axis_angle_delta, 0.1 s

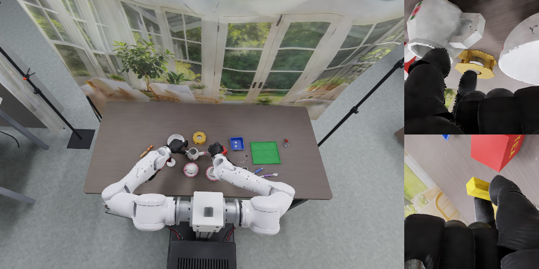R 457 -68 122, 27 7 -96, -94 -18 -27, 9, tips 17 -131 191, 17 -154 185, -3 -123 118, 10 -123 107, 24 -121 99. L 476 135 85, -4 -70 -71, 100 -6 0, 26, tips -22 123 196, -20 157 195, -28 122 116, -12 121 111, 6 120 103. Camera -155 36 1408, 49 -1 -87, 2 -100 2

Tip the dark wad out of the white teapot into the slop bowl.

right position: 0.0 0.0 0.0; rotation: 0.07 0.11 -0.99 0.1; gripper: 0.0; thumb: 0.0 -0.1 0.0; index: 0.0 0.0 0.0
left position: 0.1 0.1 -0.5; rotation: 0.06 -0.84 0.54 0.1; gripper: 2.8; thumb: 0.0 0.0 0.0; index: 0.0 0.0 0.0
